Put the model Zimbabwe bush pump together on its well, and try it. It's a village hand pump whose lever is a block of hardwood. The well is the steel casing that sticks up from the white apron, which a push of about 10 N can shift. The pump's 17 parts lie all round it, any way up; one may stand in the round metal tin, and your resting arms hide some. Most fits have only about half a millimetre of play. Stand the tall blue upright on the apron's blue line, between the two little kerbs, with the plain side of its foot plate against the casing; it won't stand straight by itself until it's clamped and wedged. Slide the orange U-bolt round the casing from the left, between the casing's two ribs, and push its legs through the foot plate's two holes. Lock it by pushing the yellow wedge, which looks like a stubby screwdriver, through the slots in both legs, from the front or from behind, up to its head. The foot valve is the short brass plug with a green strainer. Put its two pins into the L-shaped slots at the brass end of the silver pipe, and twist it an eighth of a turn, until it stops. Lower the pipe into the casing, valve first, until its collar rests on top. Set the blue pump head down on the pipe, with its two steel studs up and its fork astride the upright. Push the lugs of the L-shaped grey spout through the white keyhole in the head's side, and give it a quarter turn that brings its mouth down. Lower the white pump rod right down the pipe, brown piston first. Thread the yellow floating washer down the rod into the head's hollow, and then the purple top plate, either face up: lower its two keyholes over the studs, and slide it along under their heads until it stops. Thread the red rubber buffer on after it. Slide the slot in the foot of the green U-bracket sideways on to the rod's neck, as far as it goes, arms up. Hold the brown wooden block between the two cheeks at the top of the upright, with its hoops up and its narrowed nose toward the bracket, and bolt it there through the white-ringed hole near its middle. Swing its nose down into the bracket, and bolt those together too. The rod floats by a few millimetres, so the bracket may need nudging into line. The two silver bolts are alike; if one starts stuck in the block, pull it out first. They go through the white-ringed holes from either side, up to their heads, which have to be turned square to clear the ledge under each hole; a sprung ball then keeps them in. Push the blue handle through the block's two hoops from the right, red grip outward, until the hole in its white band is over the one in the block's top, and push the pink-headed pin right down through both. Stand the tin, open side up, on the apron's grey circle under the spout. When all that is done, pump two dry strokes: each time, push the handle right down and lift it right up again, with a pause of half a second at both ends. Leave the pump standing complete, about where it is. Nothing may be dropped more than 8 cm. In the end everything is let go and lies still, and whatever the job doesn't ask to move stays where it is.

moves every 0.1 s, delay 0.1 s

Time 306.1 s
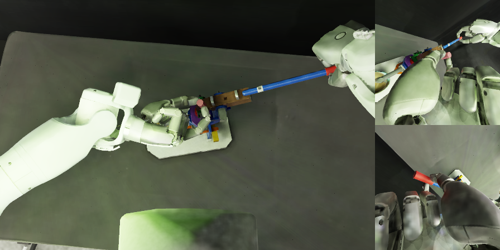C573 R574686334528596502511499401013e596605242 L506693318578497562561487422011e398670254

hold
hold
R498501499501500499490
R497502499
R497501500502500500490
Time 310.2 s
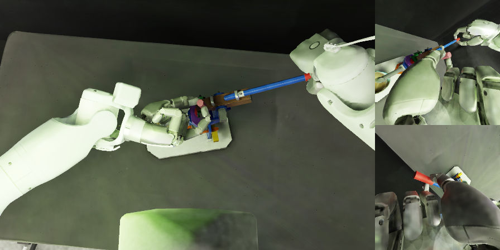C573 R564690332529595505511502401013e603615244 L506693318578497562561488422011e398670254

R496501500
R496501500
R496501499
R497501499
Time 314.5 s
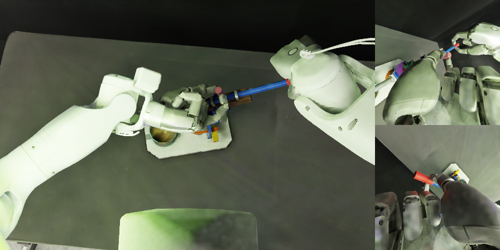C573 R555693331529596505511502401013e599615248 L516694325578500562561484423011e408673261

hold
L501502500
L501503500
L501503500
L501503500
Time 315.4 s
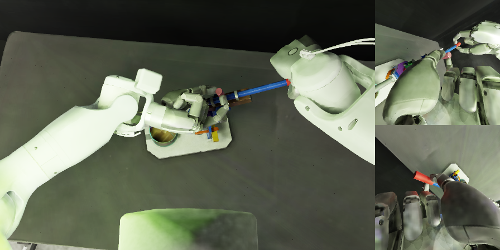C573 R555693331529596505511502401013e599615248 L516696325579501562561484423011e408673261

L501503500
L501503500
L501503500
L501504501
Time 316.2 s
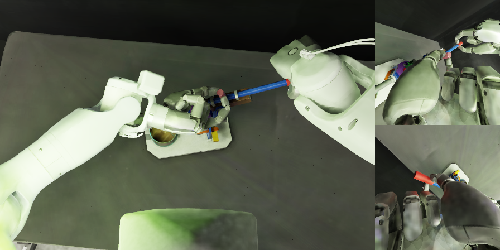C573 R555693331529596505511502401013e599615248 L517698326578500562561484423011e410676261

L501503500
L501503500
L501503500
L501503500
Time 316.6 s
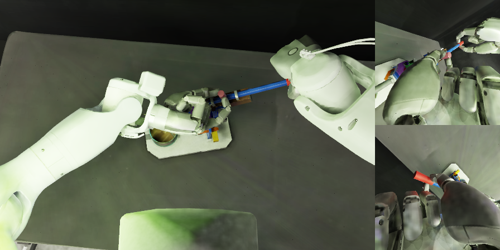C573 R555693331529596505511502401013e599615248 L518700326579500562561484423011e410676261

L501504500
L501504500
L501503500
L500502500
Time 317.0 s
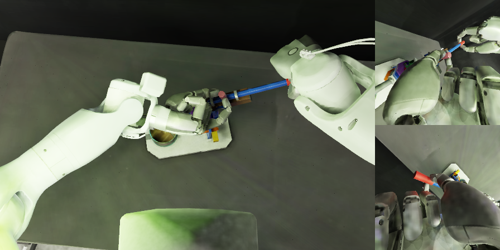C573 R555693331529595505511502401013e599615248 L518701326578500562561484423011e411677261

hold
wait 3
L500501500500499500516
L500501500500499500516
L500502500500500501511
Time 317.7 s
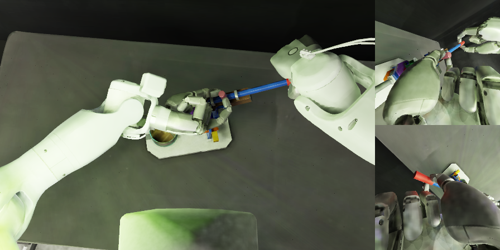C573 R555693331529596505511502401013e599615248 L518701326578500562562483423016e411677261

hold
hold
hold
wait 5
R499497500501500498490 L495496496
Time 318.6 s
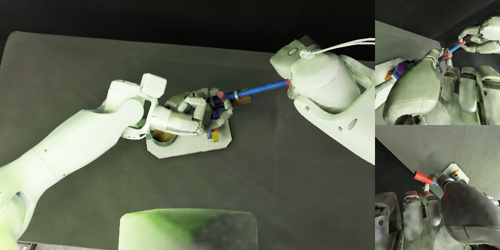C573 R555693331529596505511502401013e599614248 L518701326578501562562484423022e410677261

R498495500501500496490 L490493491
R497495499501500496490 L481492486
R498496499501500497490 L475491481
R499498499 L467499475
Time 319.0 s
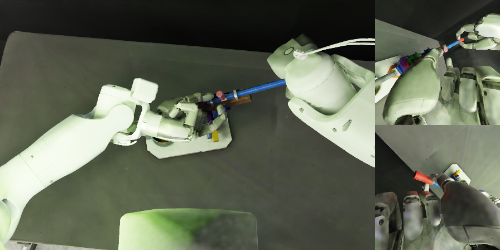C573 R554691331534594506511503401013e598613249 L513698321578500562561484423022e404675257

L462507470
L466509473
L470507477
L479505484
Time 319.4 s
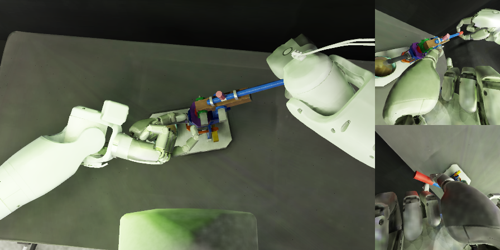C573 R554691331534594507511503401013e597613249 L498700309578500562561484423022e392673246

L487504491e493502486
L494501496e497504492
L499501498
hold
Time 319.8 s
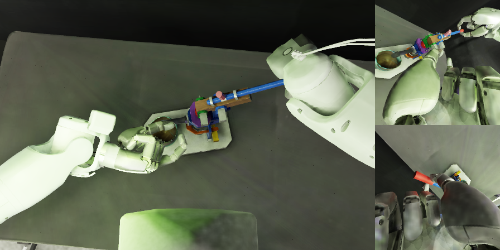C573 R554691331534594507511503401013e597613249 L493701306578500562562484423022e388672241

hold
hold
R503506501498500504490
R506513502497500509490
R508517502497500513490
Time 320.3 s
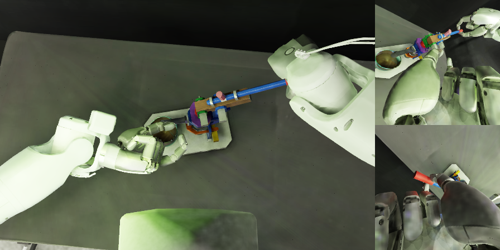C573 R554693331530595505511502401013e599614248 L493701306578500562562484423022e388673241

R508519502497500514490
R507522501497500515490
R506524501497500516490
R505525501497501517490
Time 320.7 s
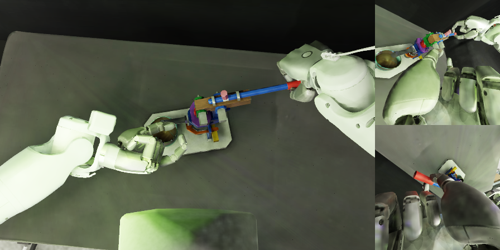C573 R557701332508600501511501401013e605622247 L493701306578500562562484423023e388673241

R503526500497500517490
R502525500496500516490
R500525499496500516490
R498523499497500516490
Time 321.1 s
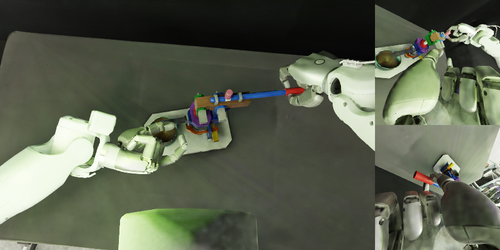C573 R558712332482598497511499401013e609631247 L493701306578500562562484423023e388673241

R498522499497500515490
R497519499498500512490
R496517499498500511490
R498510499498500506490
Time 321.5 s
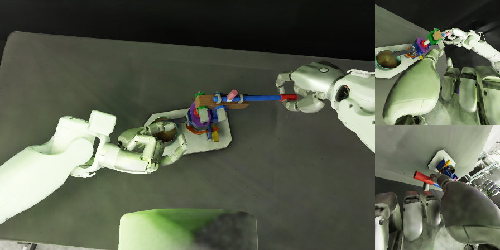C573 R558721332462592495511499401013e609638249 L493701306578500562562484423023e388673241

R498504497
R499502497
R499502497
R499502498
R499502498
R499502497
R499502497
R499502498
R499503498
R499503497
R499502497
R499502497
R499502498
R501495498501499495490
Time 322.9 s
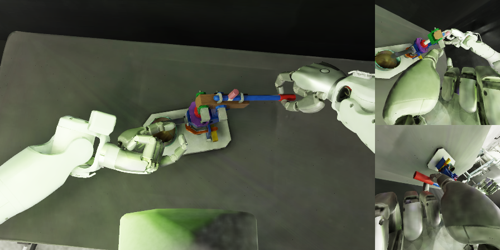C573 R557722333459591495510499401012e609639249 L493701306578500562562484423023e388673241

R503488498502499490490
R504482500502500487490
R503479500503500486490
R502477500503500485490
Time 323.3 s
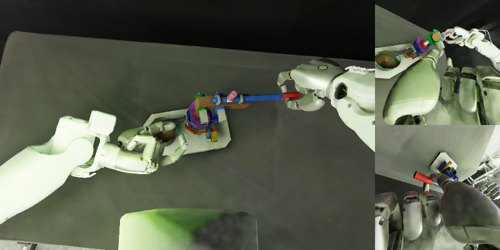C573 R558716332474597496511499401012e609634248 L493701306578500562562484423023e388673241

R501476501503500484490
R499475501504499483490
R497474500504500482490
R496474499504500483490
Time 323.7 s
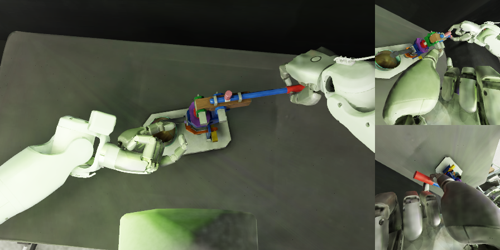C573 R558706332499600500510500401012e607625247 L493701306578500562562484423023e388673241

R495475499504499484490
R493478499503500484490
R492480498503500485490
R492482498503500487490
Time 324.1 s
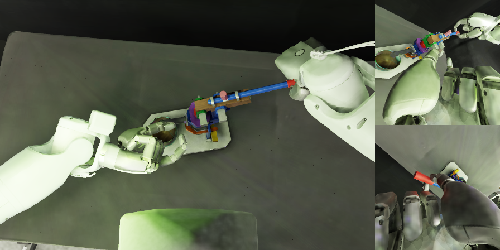C573 R556695331524597504510502401012e601617248 L493701306578500562562484423023e388673241

R492484499502500488490
R495492500501500494490
hold
hold
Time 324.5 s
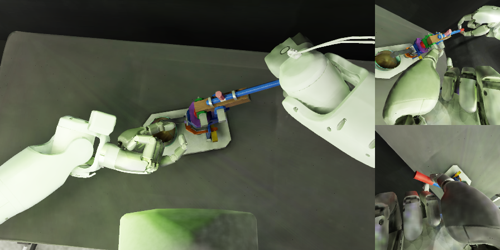C573 R553690331537593506511502401012e596612249 L493701306578500562562484423023e388673241

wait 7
R504506500499499505490
R507512501498499510490
R508517501497500512490
R508520501497500514490
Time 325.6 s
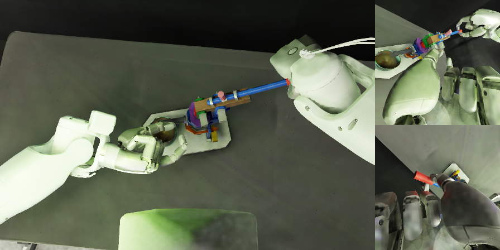C573 R555694331527596505511502401012e600615248 L493701306578500562562484423023e388673241

R507522501497500515490
R506524501497500516490
R505525500496500517490
R504526500496500517490
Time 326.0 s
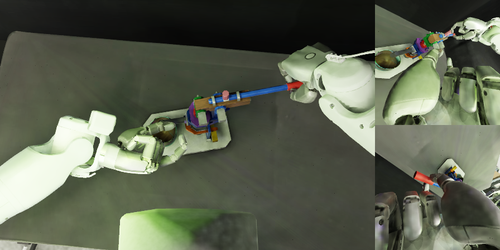C573 R558704332503600501511501401012e606624247 L493701306578500562562484423023e388673241

R502525499496500517490
R500525499496500516490
R498523499497500515490
R497522498497499515490
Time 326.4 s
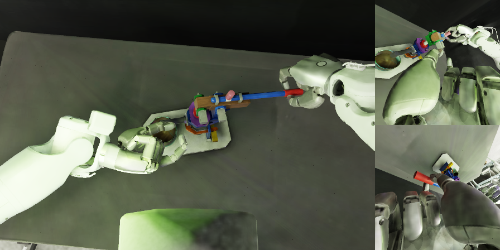C573 R558714332478597497511500401012e609632247 L493701306578500562562484423023e388673241

R497520498497499513490
R496517498497500511490
R497510499498500506490
R499503499
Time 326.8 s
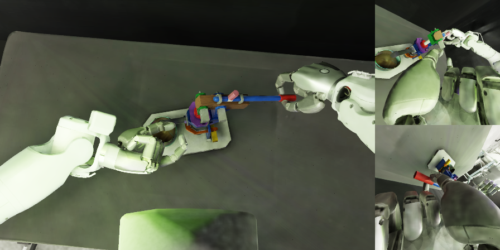C573 R558721332461592495511499401012e609639249 L493701306578500562562484423023e388673241

R499501498
R499501498
R499501498
R499501498
R499501498
R499501498
R499501498
R499501498
R499501498
R499501498
R499501498
R499502498
R500494498501499495490
R502487498502499490490
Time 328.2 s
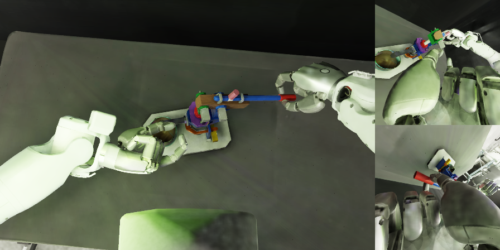C573 R557721332461592495511499401012e609639249 L493701306578500562562484423023e388673241

R503482500502500488490
R503479500502500486490
R502477500503500485490
R500476500504500484490
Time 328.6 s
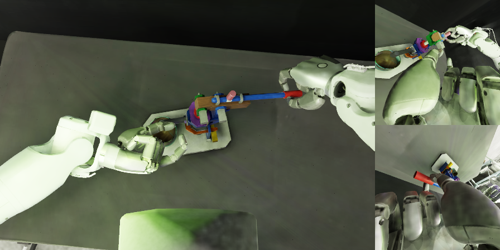C573 R559713332480598497511499401012e609632247 L493701306578500562562484423023e388673241

R498475500503500483490
R497474499503500483490
R495475499504499483490
R494476499503499483490
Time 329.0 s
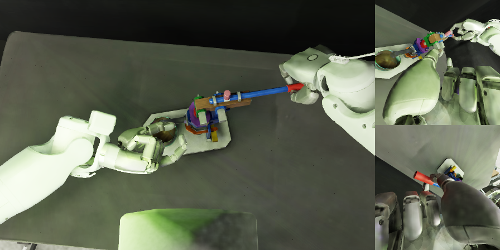C573 R558703332506600501510501401012e606623246 L493701306578500562562484423023e388673241

R493478498503500484490
R492480498503500486490
R492482498502500487490
R492484498502500488490
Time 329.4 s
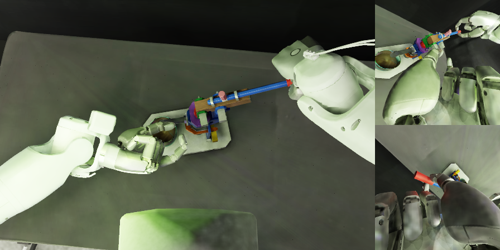C573 R555693331529595505511502401012e600615248 L493701306578500562562484423023e388673241

R495492499501500494490
hold
hold
hold
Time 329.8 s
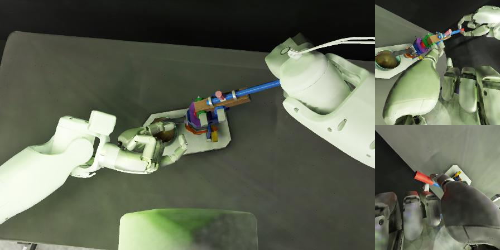C573 R553690331537593506511502401012e596612249 L493701306578500562562484423023e388673241

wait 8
R502504500500499503490
R504508501499499506490
R505510501498500508490
R505510501498500508490
R503506501499500504522
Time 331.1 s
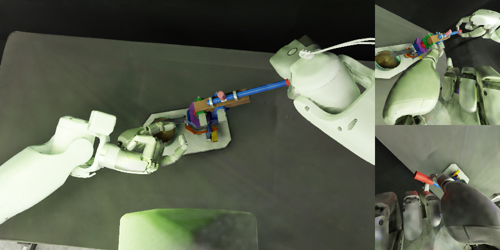C573 R555694331528596505511502401012e599615248 L493701306578500562562484423023e388673241

R501502500500500501522
R500500500501500500515
hold
hold
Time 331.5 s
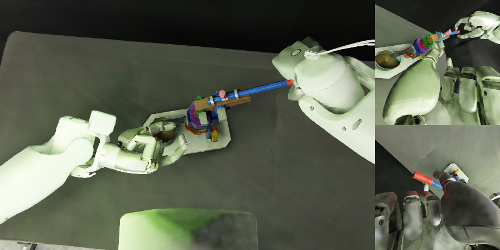C573 R556695331526596504511502401029e601616248 L493701306578500562562484423023e388673241

hold
hold
R499496500
R498492500
R495483499
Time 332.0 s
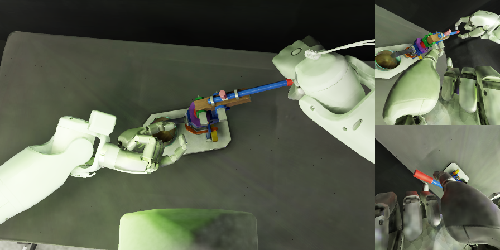C573 R555693331526596505511502401029e600615247 L493701306578500562562484423023e388673241

R493476498
R491471498
R491468498
R493475498
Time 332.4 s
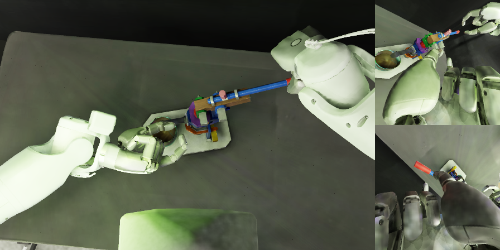C573 R552683331526596505511502401029e599612246 L493701306578500562562484423023e388673241

R495484499
R498492499
R499498499e502503501
hold
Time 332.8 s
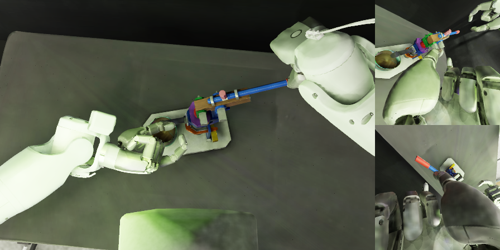C573 R551676330526596505511502401029e599610244 L493701306578500562562484423023e388673241

hold
hold
hold
hold
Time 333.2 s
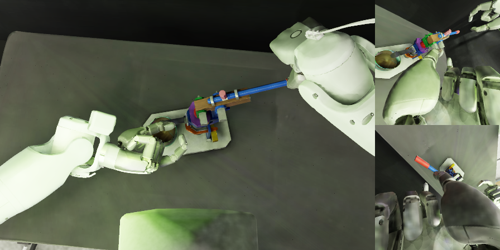C573 R550677330526596505511502401029e599610245 L493701306578500562562484423023e388673241

hold
hold
hold
hold
